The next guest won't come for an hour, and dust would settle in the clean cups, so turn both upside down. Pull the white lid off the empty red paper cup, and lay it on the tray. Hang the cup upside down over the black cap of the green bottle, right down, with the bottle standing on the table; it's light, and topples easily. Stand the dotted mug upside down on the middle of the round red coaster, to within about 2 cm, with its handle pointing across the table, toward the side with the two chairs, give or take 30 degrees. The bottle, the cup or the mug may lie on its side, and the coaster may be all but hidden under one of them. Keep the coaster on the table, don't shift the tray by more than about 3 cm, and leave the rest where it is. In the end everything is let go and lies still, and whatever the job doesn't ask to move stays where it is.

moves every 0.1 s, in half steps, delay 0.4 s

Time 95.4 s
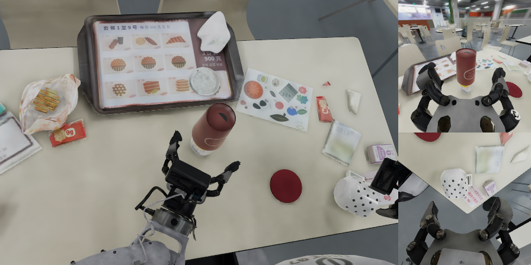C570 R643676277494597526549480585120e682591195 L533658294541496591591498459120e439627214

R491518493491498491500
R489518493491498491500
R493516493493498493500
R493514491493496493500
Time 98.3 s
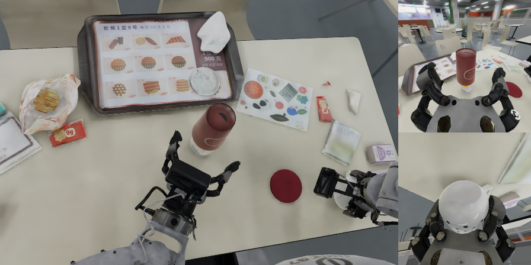C570 R640704275519598508539485591099e682595240 L533658294541496591591498459120e439627214

R498440504
R497420506
R495446507
R495482507
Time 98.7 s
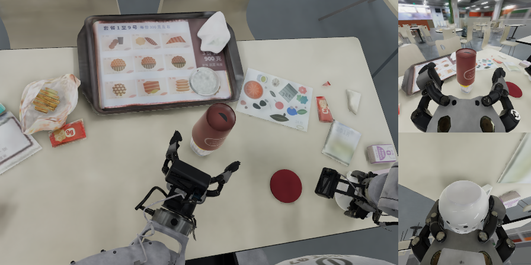C570 R640703274519598507539486591099e682594238 L533658294541496591591498459120e439627214

R498496502
hold
hold
R503488504507500509490
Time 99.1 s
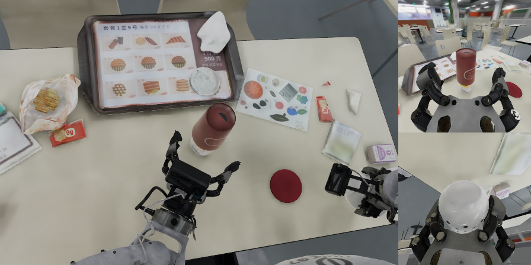C570 R640692275519598507539486591099e684592231 L533658294541496591591498459120e439627214

R509480507512502518490
R513472508517504526490
R511468511520504533490
R509466511520506535490
R507466511520506533490
R499468510520504533490
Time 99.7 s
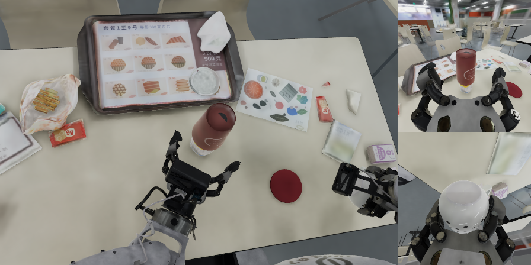C570 R640689276510599513540484590099e685591221 L533658294541496591591498459120e439627214

R493470509518504534490
R487472510518504532490e482488447
R482474512520504533490e485488460
R473480505518502532490
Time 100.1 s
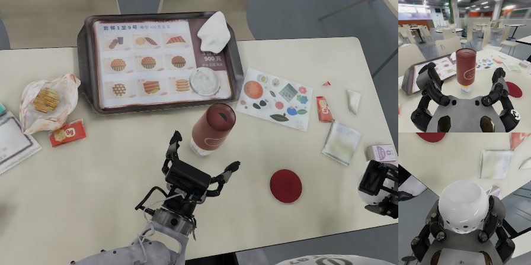C570 R640683277485595526546483587099e684590198 L533658294541496591591498459120e439627214

R469484504516502532490
R455484505516500534490
R451486508518500534490
R441494507518500534490
